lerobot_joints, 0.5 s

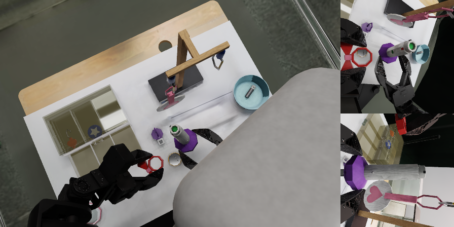R joints 29 -22 41 -82 6 -32 -19, 207 -13 140, 84 47 -28, 50 -86 4, 66. L joints 29 42 -13 -140 -6 45 -57, 187 94 219, 0 -67 -74, -96 -22 20, 40. Camera 157 65 1023, 16 -8 -98, -44 -90 0
{"right_j1.pos": 28.9, "right_j2.pos": -22.4, "right_j3.pos": 41.5, "right_j4.pos": -82.2, "right_j5.pos": 5.8, "right_j6.pos": -31.6, "right_j7.pos": -19.4, "right_grip.pos": 71, "left_j1.pos": 29.5, "left_j2.pos": 42.4, "left_j3.pos": -12.5, "left_j4.pos": -139.6, "left_j5.pos": -6.0, "left_j6.pos": 44.9, "left_j7.pos": -56.8, "left_grip.pos": 43}

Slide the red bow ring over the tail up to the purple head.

{"right_j1.pos": 29.4, "right_j2.pos": -23.6, "right_j3.pos": 40.8, "right_j4.pos": -85.9, "right_j5.pos": 13.1, "right_j6.pos": -24.3, "right_j7.pos": -22.8, "right_grip.pos": 27, "left_j1.pos": 20.0, "left_j2.pos": 33.9, "left_j3.pos": -8.0, "left_j4.pos": -144.0, "left_j5.pos": 2.2, "left_j6.pos": 65.1, "left_j7.pos": -62.2, "left_grip.pos": 0}
